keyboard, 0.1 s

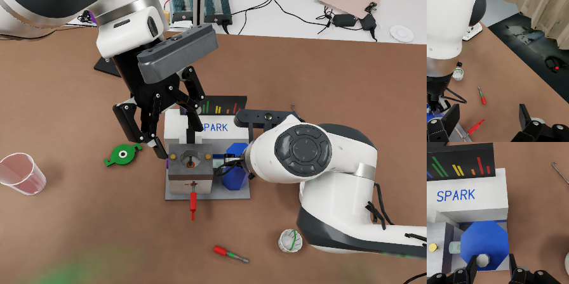R 130 661 321, -1 92 40, 100 1 1, 47. L -23 429 240, 40 74 -54, -66 -17 -73, 79. Camera 848, 6 87 49, 100 -7 0

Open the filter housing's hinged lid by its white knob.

R> x1
